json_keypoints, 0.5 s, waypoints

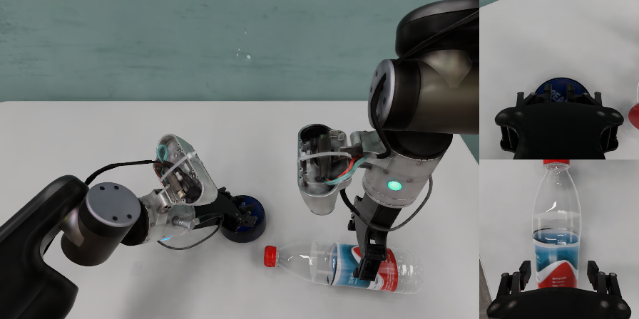R 387 -136 87, 0 0 -100, 99 -17 0, 66. L 496 27 46, 49 -62 -61, -79 -62 0, 19. Camera 180 25 501, 68 0 -73, -4 -100 -4
{"right": {"points": [387.5, -135.9, 207.5, 344.8, -128.7, 87.6, 429.7, -143.1, 87.4]}, "left": {"points": [436.8, 101.4, 118.8, 480.5, 14.8, 45.6, 511.0, 38.8, 45.8]}}

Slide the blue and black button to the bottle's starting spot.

{"right": {"points": [387.5, -136.2, 207.5, 344.5, -128.8, 87.6, 429.9, -143.2, 87.4]}, "left": {"points": [463.6, 67.2, 125.0, 491.3, -31.5, 50.8, 554.2, 18.4, 51.4]}}
